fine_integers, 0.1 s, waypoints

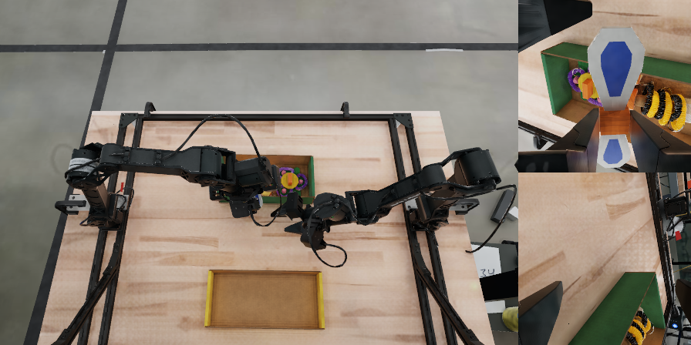R -27 -43 99, 1 86 -50, 26 49 84, 80. L 46 28 180, 22 -39 -90, -2 92 -40, 20. Camera -301 6 1047, 41 1 -91, 0 -100 -1
-2652,-4309,9933,-3482,-26008,-14951,7956,4554,2773,18033,-976,28689,-5945,1984

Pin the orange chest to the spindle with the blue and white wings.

-2677,-4328,9888,-3696,-26052,-14905,8040,7579,2281,15159,-586,28718,-3739,0
